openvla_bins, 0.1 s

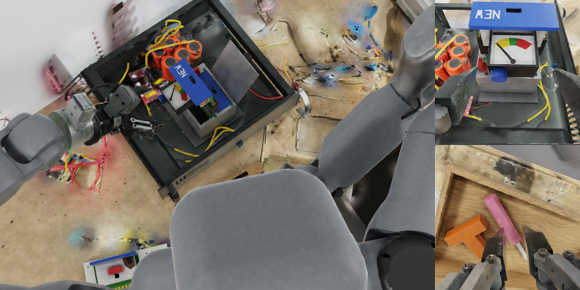R 94 167 1255, -22 27 94, -45 82 -35, 21. L -122 -87 1132, 65 -29 70, 59 77 -23, 75. Camera 1293, 0 -28 -96

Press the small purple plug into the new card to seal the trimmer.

125 128 127 123 136 138 58 128 128 128 128 128 128 219
